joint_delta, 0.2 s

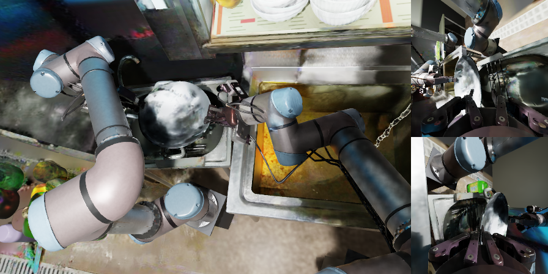R joints 128 -80 111 -152 -43 41, 262 319 193, -17 79 -59, -12 58 81, 6. L joints 140 -92 98 -62 -121 50, 220 557 221, 10 -70 -71, -14 69 -71, 50. Camera 0 1 1023, 23 33 -91, 41 -89 -22

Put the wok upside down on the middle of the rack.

R500500500500500500494 L496495510492498496499
